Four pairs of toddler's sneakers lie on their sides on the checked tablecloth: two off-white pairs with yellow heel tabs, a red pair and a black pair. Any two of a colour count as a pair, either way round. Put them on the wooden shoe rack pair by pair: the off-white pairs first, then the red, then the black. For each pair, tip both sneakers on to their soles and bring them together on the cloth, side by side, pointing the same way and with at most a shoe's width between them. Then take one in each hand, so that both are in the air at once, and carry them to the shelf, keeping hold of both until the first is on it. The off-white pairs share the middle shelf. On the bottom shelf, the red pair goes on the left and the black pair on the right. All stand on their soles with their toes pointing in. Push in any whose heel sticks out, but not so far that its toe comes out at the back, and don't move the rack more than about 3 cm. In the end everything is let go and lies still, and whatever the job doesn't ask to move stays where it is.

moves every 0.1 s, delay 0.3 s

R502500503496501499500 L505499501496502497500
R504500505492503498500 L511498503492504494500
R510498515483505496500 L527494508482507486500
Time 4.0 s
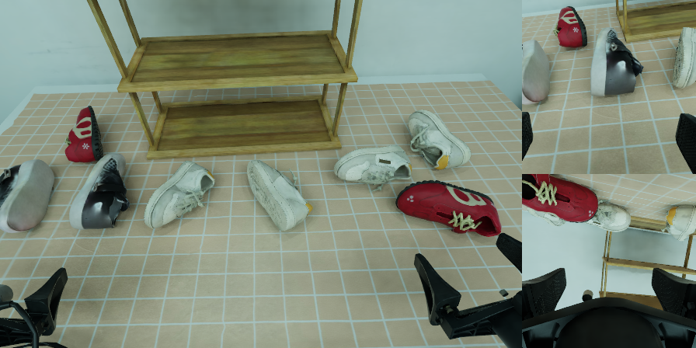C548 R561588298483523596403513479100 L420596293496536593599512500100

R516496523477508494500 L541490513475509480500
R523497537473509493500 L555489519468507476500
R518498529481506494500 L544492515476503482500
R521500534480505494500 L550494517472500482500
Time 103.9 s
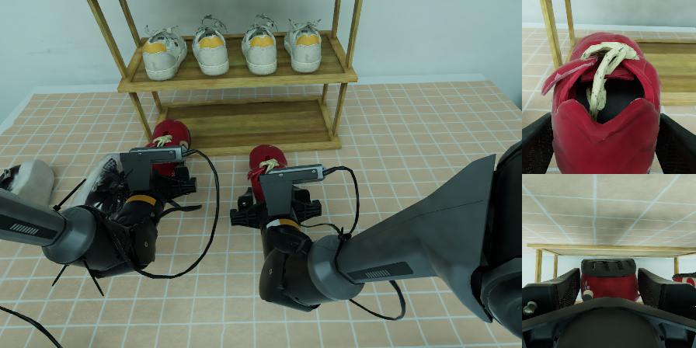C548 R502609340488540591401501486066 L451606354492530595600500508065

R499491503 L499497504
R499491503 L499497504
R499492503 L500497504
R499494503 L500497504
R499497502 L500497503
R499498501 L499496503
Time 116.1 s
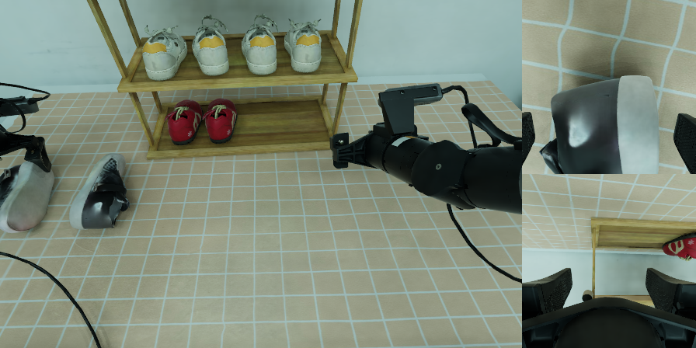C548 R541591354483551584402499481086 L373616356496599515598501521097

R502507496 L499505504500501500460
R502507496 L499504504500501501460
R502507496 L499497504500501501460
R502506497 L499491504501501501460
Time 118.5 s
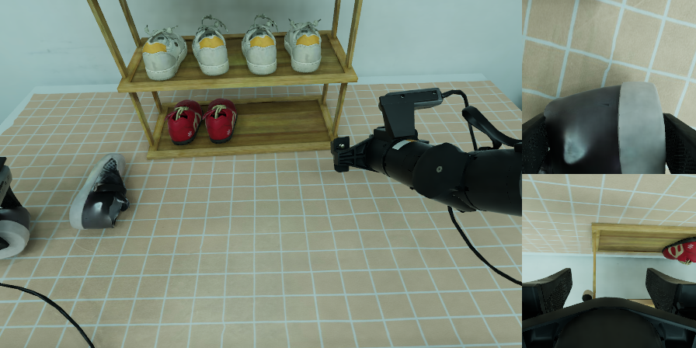C548 R541592353483553583402499481086 L388613321517599503526499403074

L497500502
L497500502
L498500502
L497500502
L498499502
L498499502
L498499501
L498499501
L498499502
L498500502
L498500501
L498499501
L498503502
L498507502
L498513502
L499519501
L499518501
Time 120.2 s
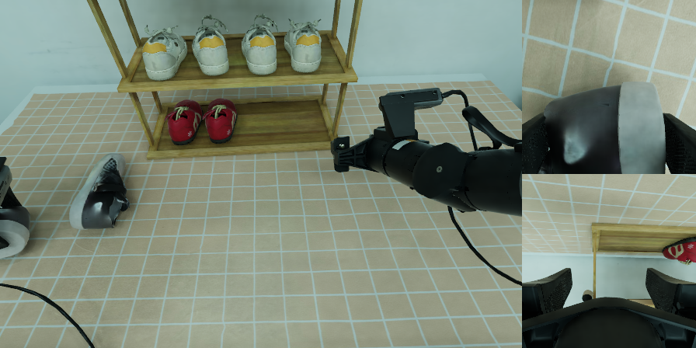C548 R541592353483553583402499481086 L388614322516599504526500404074

L499515501
L499507501500501500521
L499504501500501500521
L498492501500501500518
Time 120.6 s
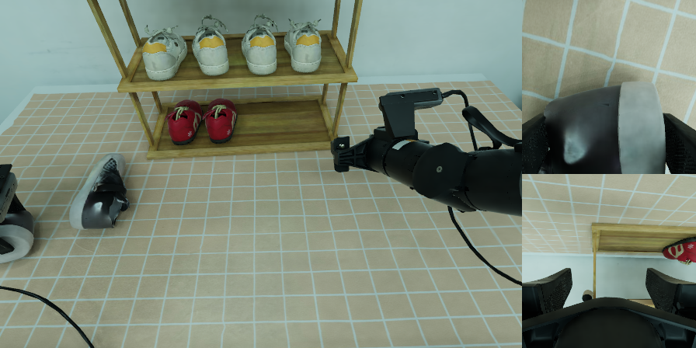C548 R541592353483553583402499481086 L388617322516599504526500404074

L497480501501500500500
L498468499498500506500
L498461496495500512500
L500471496490500526505
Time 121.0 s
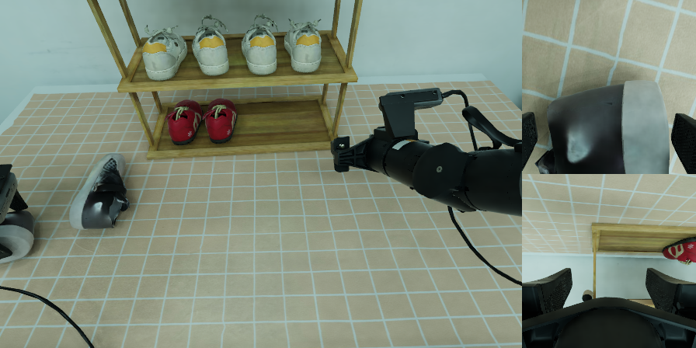C548 R541592353483553583402499481086 L387616322515599505526501403093

L500482496486500537505
L499491499489500537500
L496493501494499532500
L495496499497499519500
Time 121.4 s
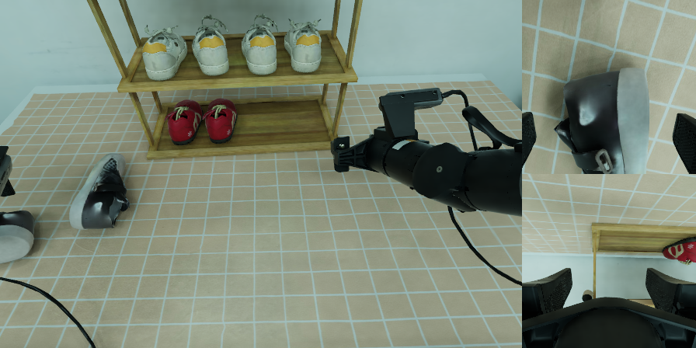C548 R541592353483553583402499481086 L388606322494600498525499403097

L495498498498500510500
L496499498498501504500
L497500497
L498500498
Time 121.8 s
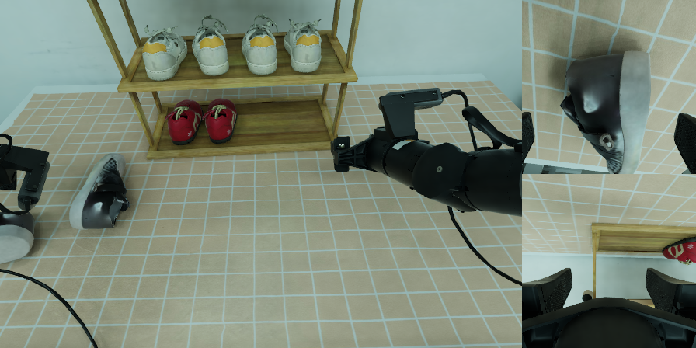C548 R541592353483553583402499481086 L388604323469595493526501404098

L498500498
L498500498
L498500498
L498500498
L499500498
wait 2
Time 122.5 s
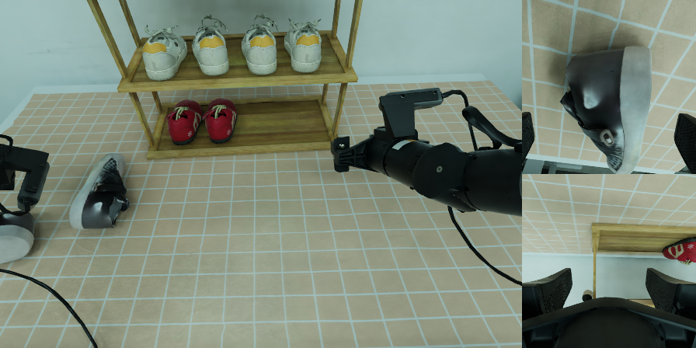C548 R541592353483553583402499481086 L388604322468594492526501403098

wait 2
L499506499500498500500
L499510499500496500500
L498522499500495501500
L496533501501495501500
L495537502501497500500
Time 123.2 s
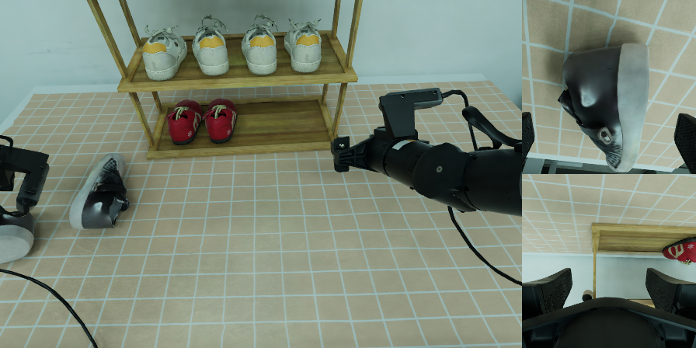C548 R541592353483553583402499481086 L387604322467594491526500404098

L494536504
L495525504
L495517503
L496509503502499500460
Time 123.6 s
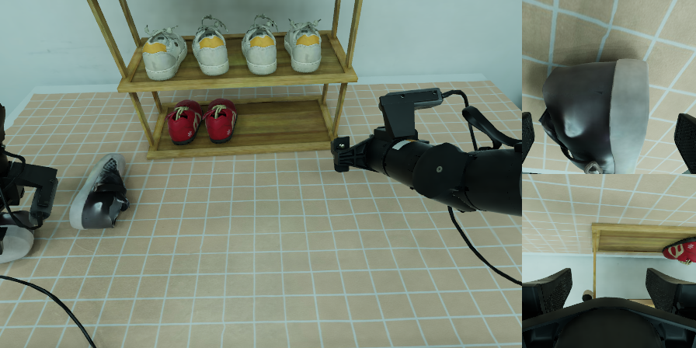C548 R541592353483553583402499481086 L387614321467594489529499404098

L497505503502499500460
L498504503501499500460
L498503502501499500460
L498497502501499500460
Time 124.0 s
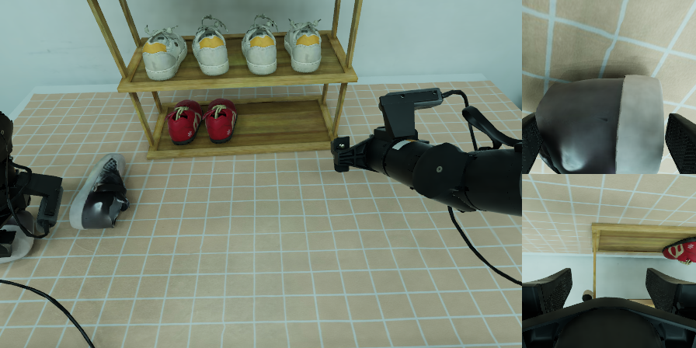C548 R541592353483553583402499481086 L386617321467594489529499404072

L498492503501499500460
L506477502504503502490
L513463502507508504490
L532455502516518507490
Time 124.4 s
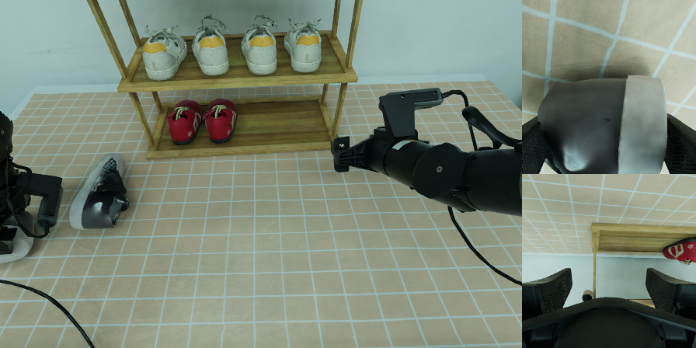C548 R541592353483553583402499481086 L386617321467594489530499404072

L547455500521527510490
L560462503527535509490
L566466510531539507490
L571470516533542503490
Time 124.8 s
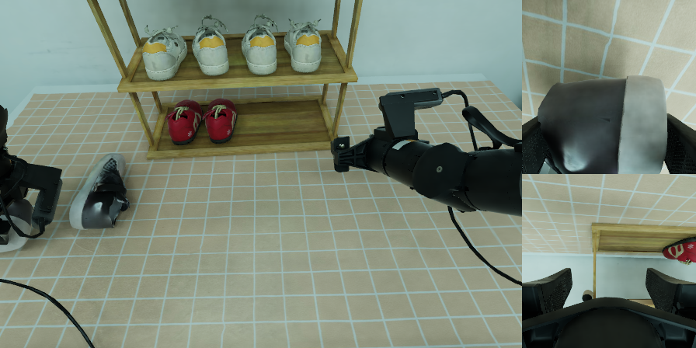C548 R541592353483553583402499481086 L395605319460592505513511402072

L576473519532543500490
L582477522528544497490
L588480524525545496490
L592486524521545494490
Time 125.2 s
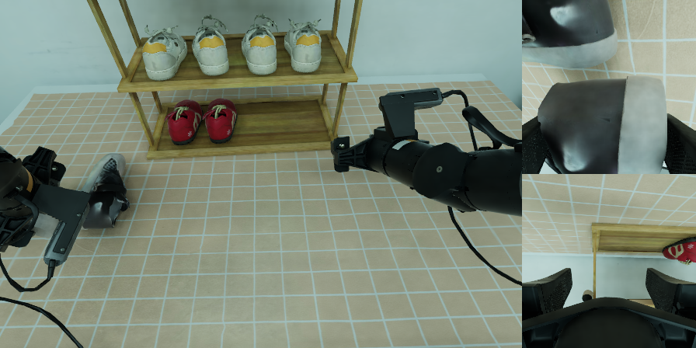C548 R541592353483553583402499481086 L417596322466580550468540414072

L595491523517544493490
L596499521511544494490
L597507518506543496490
L597513516501544493490
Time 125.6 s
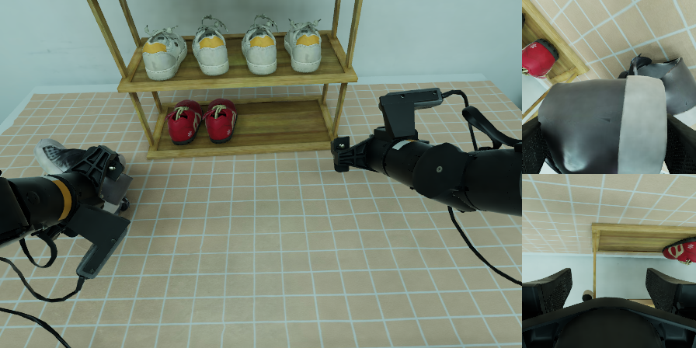C548 R541592353483553583402499481086 L443593330500565576436558450072

L597514515498546489490
L590518510494546488490
L582521505491545488490
L560517501492535491490
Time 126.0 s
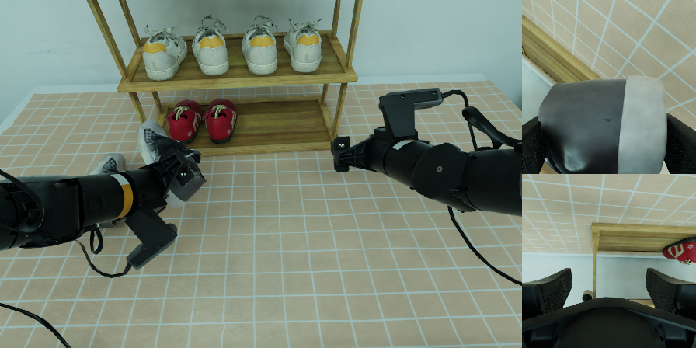C548 R541592353483553583402499481086 L473599336538563567423562485072

L542511499494526493490
L523502499497514495490
L512496501498507496490
L506493503499502496490
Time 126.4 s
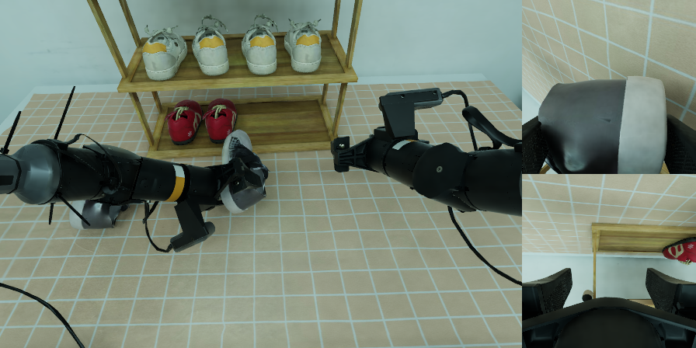C548 R541592353483553583402499481086 L494608337566564539427568511072

L504492504500501496490
L504492503500501496490
L504492503500501496490
L504492503500500496490
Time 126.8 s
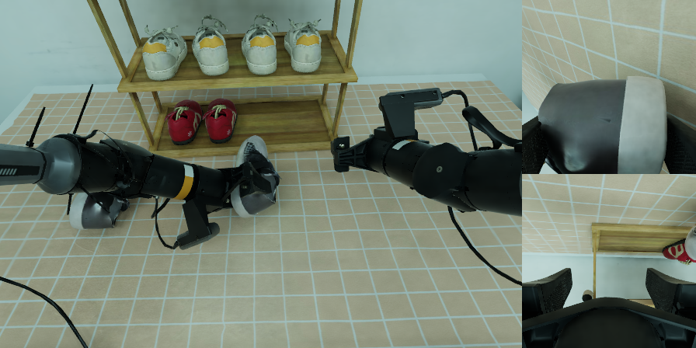C548 R541592353483553583402499481086 L496610337568564534429569514073

L504492503500500496490
L504492503500500497490
L504492503500500497490
L504492503499500496490
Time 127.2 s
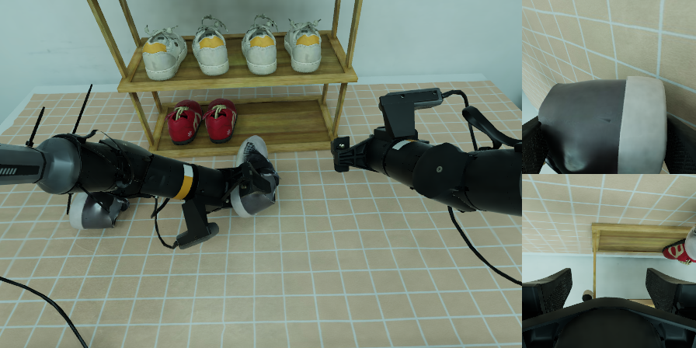C548 R541592353483553583402499481086 L496609337569564534429569515073

L504492504500500497490
L504492503500500497490
L504496503500500497490
L504500504
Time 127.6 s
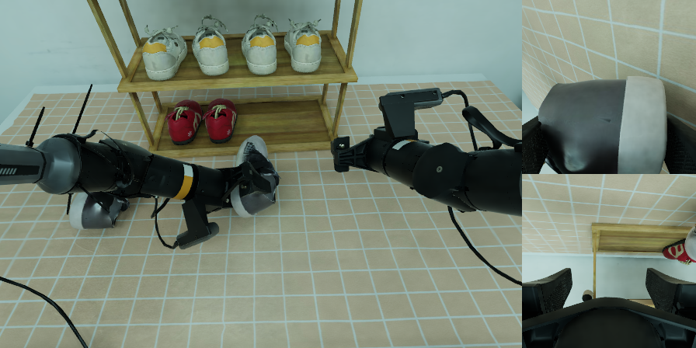C548 R541592353483553583402499481086 L496609337569564534429569514073

L503509504499501498490
L503515504
L503515503
L504511502
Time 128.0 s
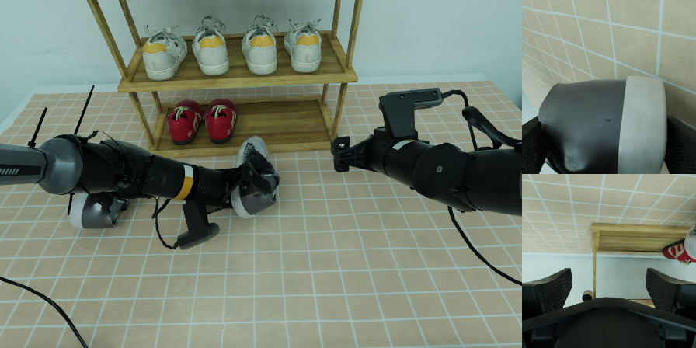C548 R541592353483553583402499481086 L496611337569564534429569514073

L500508502498500498514
L495508501497500499511
L485501501497499499514
L478491501498499498500
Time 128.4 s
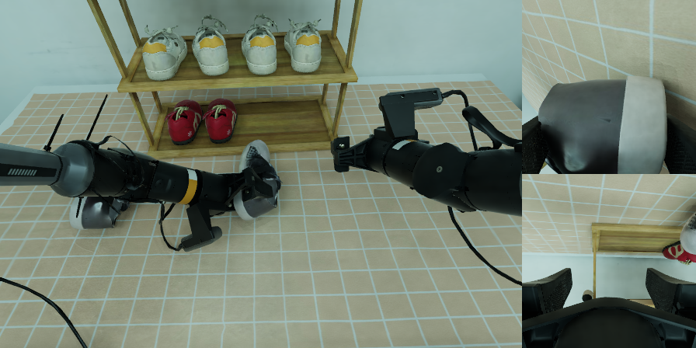C548 R541592353483553583402499481086 L497614338570563534430569516073

L473478499498494495515
L471467498497489492513
L467471498492474489507
L464478499487462487500
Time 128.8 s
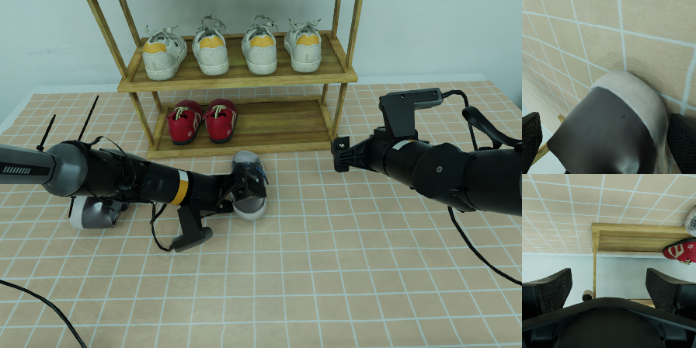C548 R541592353483553583402499481086 L490614339568564535428568513092

L457486501483450485500
L451490503481443484500
L446491502480441481500
L444491500480440478500
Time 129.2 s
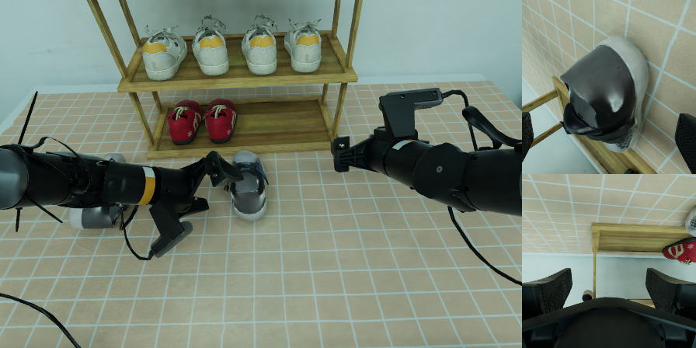C548 R541592353483553583402499481086 L478606337560562551436575483099

L443492498481440479500
L444493496480440481500
L445494494479440480500
L447495493478441478500
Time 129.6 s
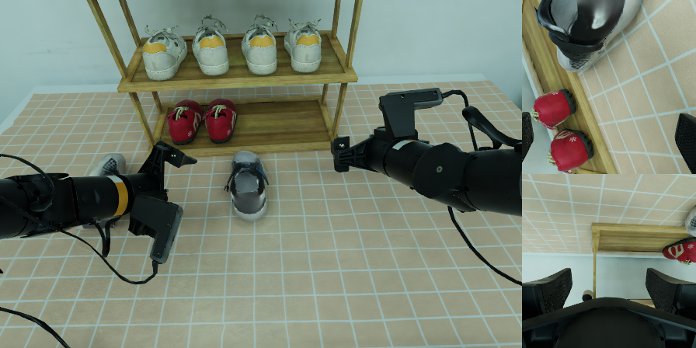C548 R541592353483553583402499481086 L460603337530566569478575438099

L452494495478442476500
L455495496478443475500
L458497496478444475500
L461502496476445474500
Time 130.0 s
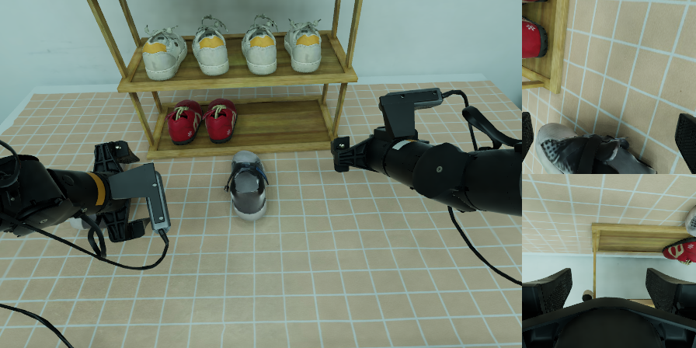C548 R541592353483553583402499481086 L441603334499579562537558427099

L465506497476448474500
L469506498476450474500
L478505500482461478500
L486504501487471483500
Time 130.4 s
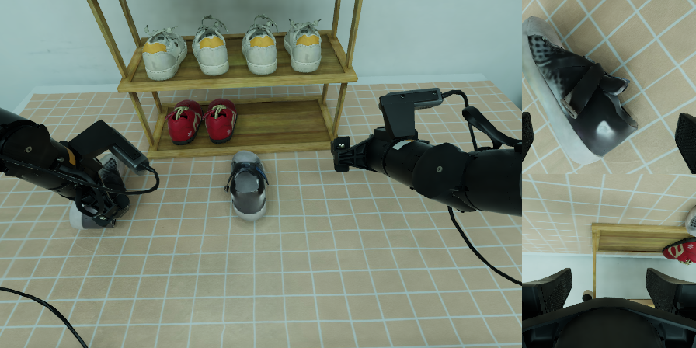C548 R541592353483553583402499481086 L427602332490593536586526456099

L494502503493484489500
L499500504497492494500
L501499505500496497500
L501499505501498498500
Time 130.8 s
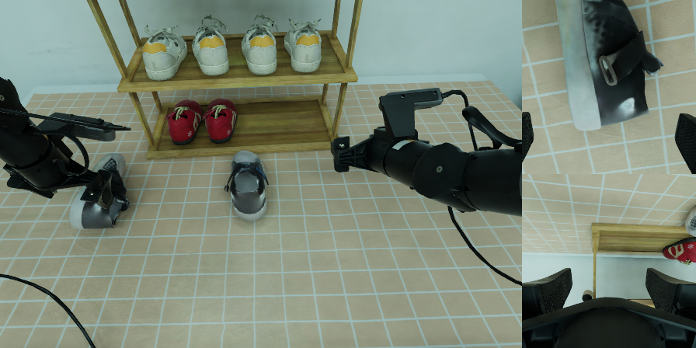C548 R541592353483553583402499481086 L420604330499599517599503488099

L501499506502498498500
L501499506502498498500
L501499506501498498500
L501499506
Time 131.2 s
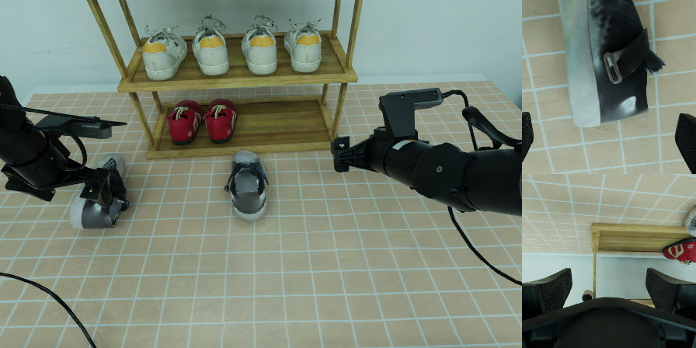C548 R541592353483553583402499481086 L420604330500599515599502489099

L501499506
L501499506
L501499505
L501499504
L500499503
L500499503
L500499503
L500499503
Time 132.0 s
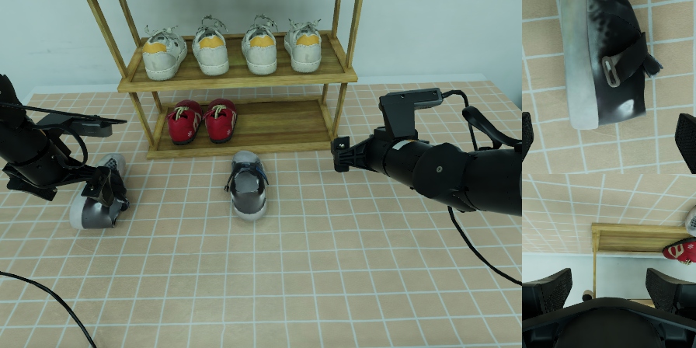C548 R541592353483553583402499481086 L420604331501599516599501490099

L500499503
L500500502
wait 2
R491505495 L500506502
R482510491 L500513503
R463520479501500501500 L500525504
R450529470 L500535504
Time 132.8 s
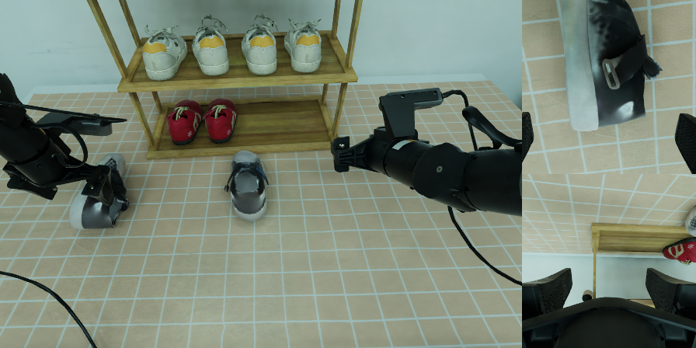C548 R541593352483553583402499481086 L420604331501599516599501490099

R441536461502502500500 L500536504
R438537457502503500500 L500532504
R436536460503505499500 L500521503502501501495
R434536463505507499500 L500513502502501501495
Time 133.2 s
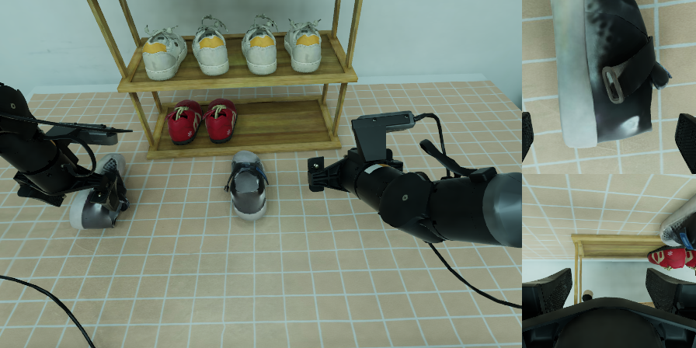C548 R526600343481553583402497480086 L420613332501599515600500491099

R439531472506508499500 L500507501501501500460
R446526478507508500500 L500503500501501500460
R466516488506506500500 L500502500501501500460
R481509494505505500500 L500501500501501500460
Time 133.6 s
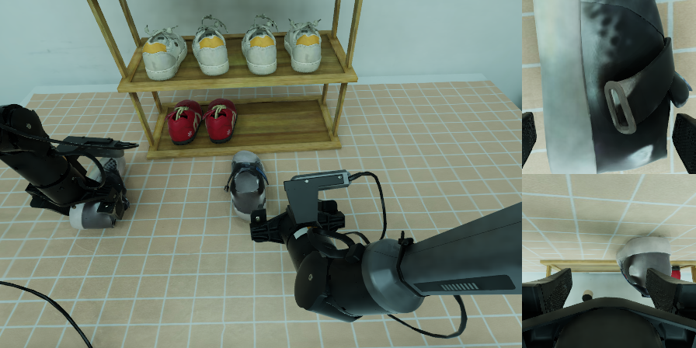C548 R504613328485551585401499483086 L420618333501599516600500492081

R493503499504503500500 L501494500501501500460
R497500500503502500500 L501488500501501500460
R498499501 L513479500501501495490
R498499501 L524470501501501489490
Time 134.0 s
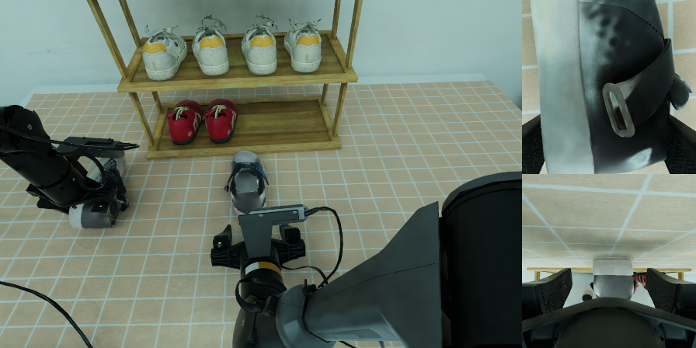C548 R495618325490547588401500488086 L420618333501599516600500491072

R498499501 L549471505502502477490
R497499501 L569476507503503468490
R497499501 L584482508503503460490
R498499500 L592486509502503457490
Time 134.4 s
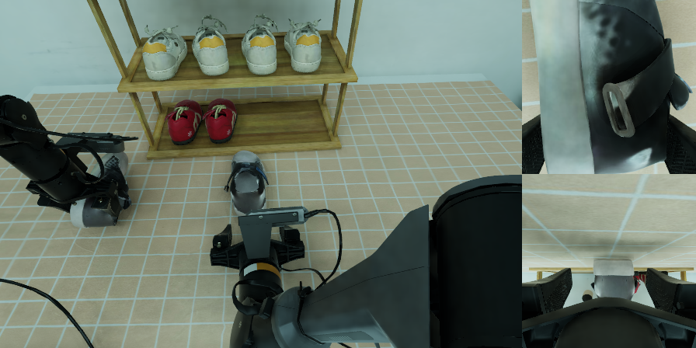C548 R495618325490547588401500489086 L426613332511598514599490492072

L587492509501502460490
L580496507501501464490
L557499504500501475490
L537501503501501484490
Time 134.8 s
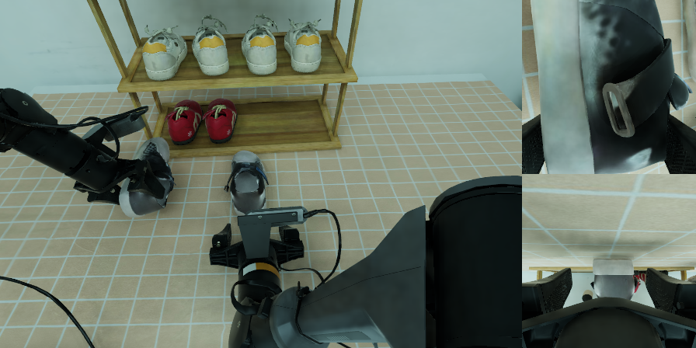C548 R495618325490546588401500489086 L453609337553583517585448490072

L519500501501500492490
L509499499501501497490
L505498498
L503499499
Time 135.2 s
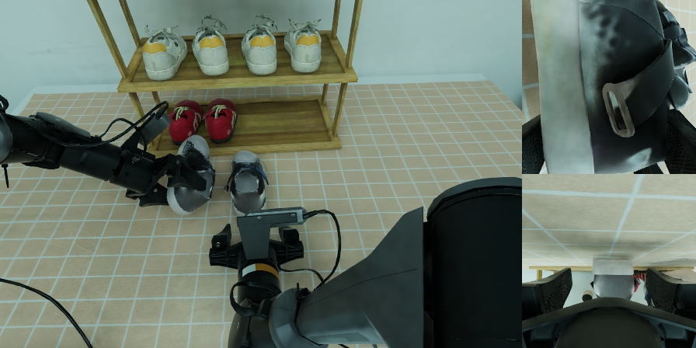C548 R495618325491546589401500489086 L467610339570569517571431491072

L502499499
L502498499
L502498499
L502498499
L502498499
L502498499
L502498499
L502498499
L502498499
L501498499
L501498500
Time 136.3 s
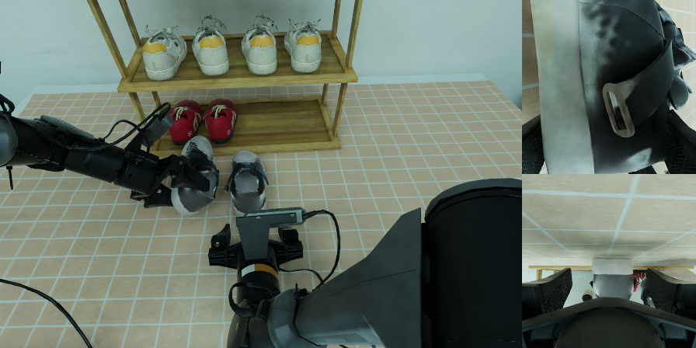C548 R495618325491545589401500489086 L468610338570569517571430490072

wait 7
L500503500
L500507500
L500514500
L500521500
L498521499
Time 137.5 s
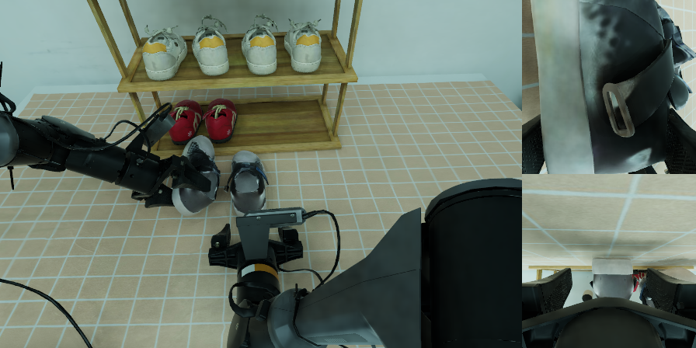C548 R495618325491545589401500489086 L469610338571569517571430489072

L497517499
L491508500499499500515
L484503501499499500515
L475493499499498501520
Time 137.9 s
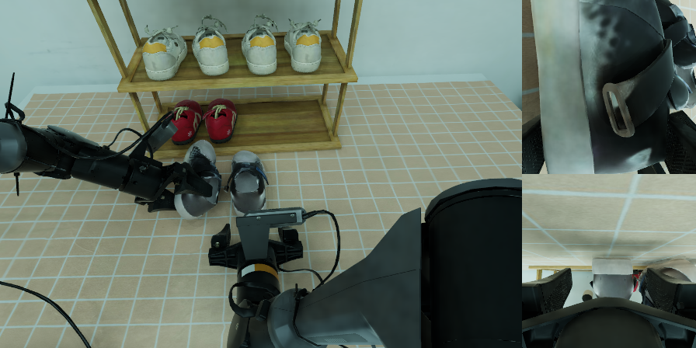C548 R495618325491545589401500489086 L469614338571568518571430488072

L470482496499498503508
L470482487504493512509
L473486481508488520506
L473501476516481527500
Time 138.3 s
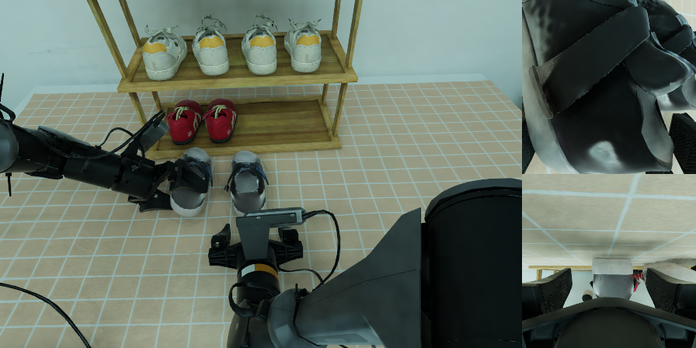C548 R495618325491545589401500489086 L463612340570569521572431488092

L471513476521477532500
L470518479526476531500
L469516483528476528500
L469514485528478524494
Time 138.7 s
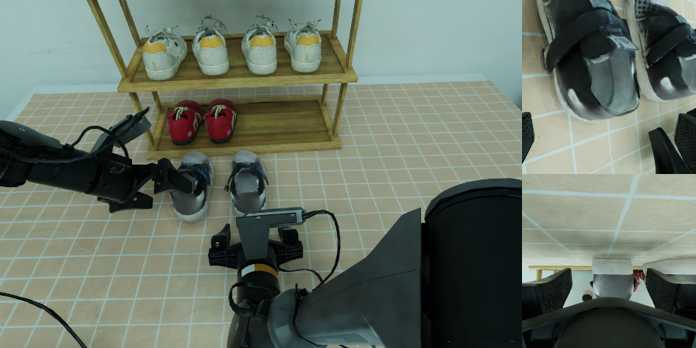C548 R495618325491545589401500489086 L456608332546579541588453491098

L470512487529479520494
L472510488529484518495
L475508488530488518500
L481505490524493514500
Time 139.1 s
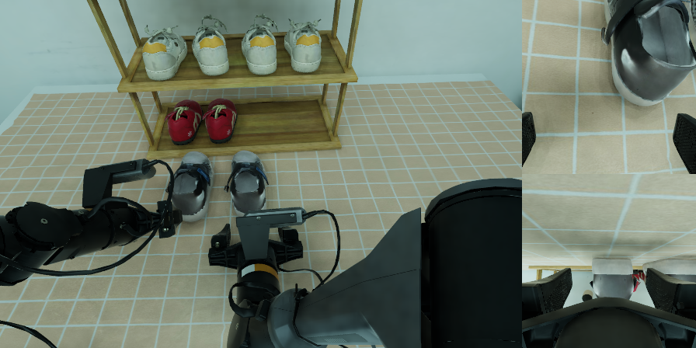C548 R495618325491545589401500489086 L449614324510571569598483503093

L486500493520497510500
L492498497512499505500
L495499499506499502500
L497500500
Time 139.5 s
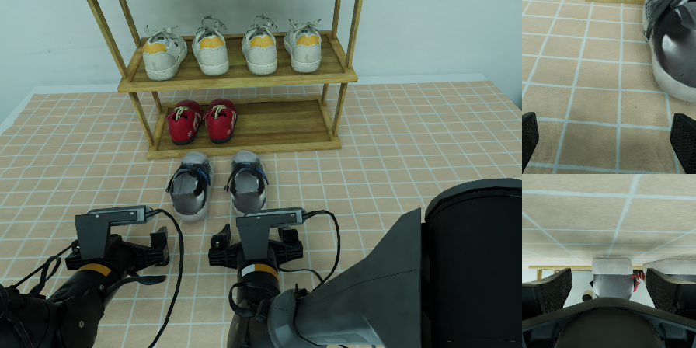C548 R495618325491545589401500489086 L443616320492551586600499510091

L497501500
L497501499
L497502499
L497502500
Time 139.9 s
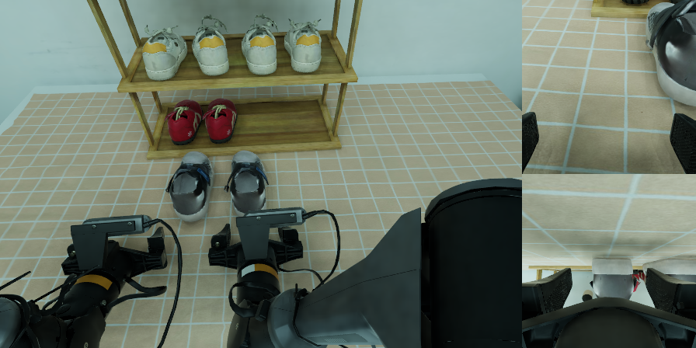C548 R495618325491545589401500489086 L442616320491547588599500510091

L497501500
L497501500
L497501500
L497501500
L497501500
L497501499
L498501499
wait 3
R499501508502500500510
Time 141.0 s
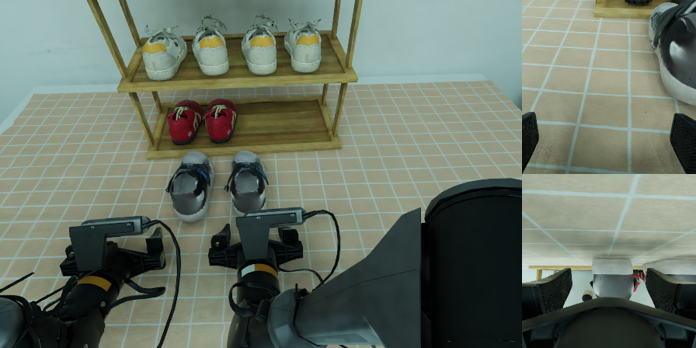C548 R495618325491545589401500489086 L442616320490546588599500511091

R499502515504500500510
R497504529506500500508
R497504541507500501500
R497503543505499501500
R498502538503499500500
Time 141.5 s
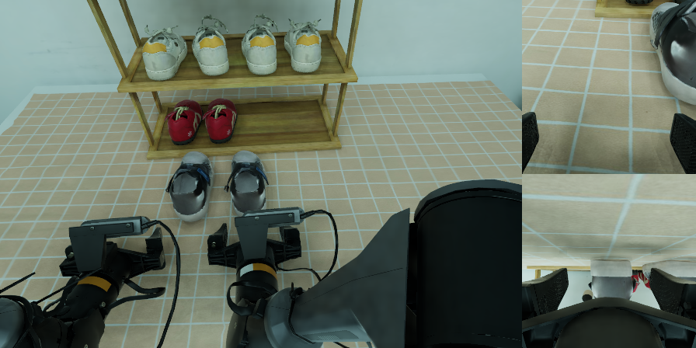C548 R494619328491543590401500489097 L441616320490546588599501511091

R498501526
R497503516
R497503508499498499460
R498502504499498499460
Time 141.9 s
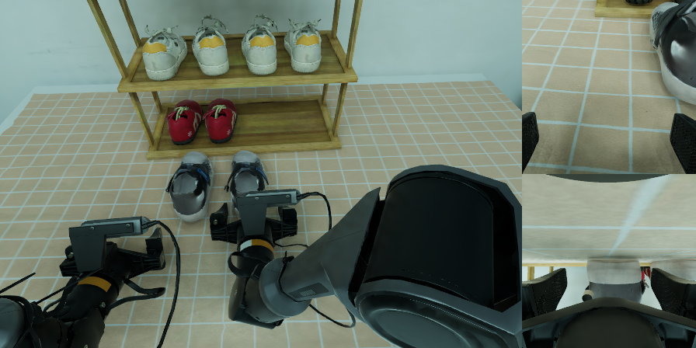C548 R494620341491538592400499491098 L441616320490546588599501511091

R498501502499498499460
R499501502499498499460
R499493502499498499460
R499485502499499499460
